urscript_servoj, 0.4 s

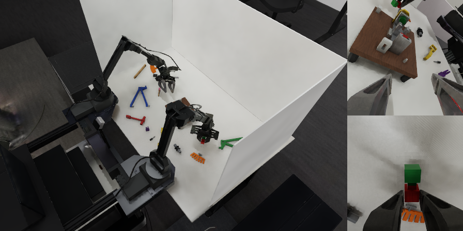R joints 3 16 37 -3 38 -29, 317 -271 54, -1 -1 -100, 59 -81 0, 19. L joints 1 45 6 -62 89 108, 371 121 95, -34 -89 -32, -82 11 56, 55. Camera -222 -696 1231, 36 46 -81, 79 -61 0
servoj([0.0608, 0.2748, 0.6372, -0.0496, 0.6608, -0.4993]) # right
rq_move(181) # right
servoj([0.0144, 0.7804, 0.1085, -1.0755, 1.5462, 1.8863]) # left
rq_move(48) # left

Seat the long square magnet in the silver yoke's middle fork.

servoj([0.0646, 0.2602, 0.6331, -0.0446, 0.6656, -0.5074]) # right
rq_move(255) # right
rq_move(45) # left
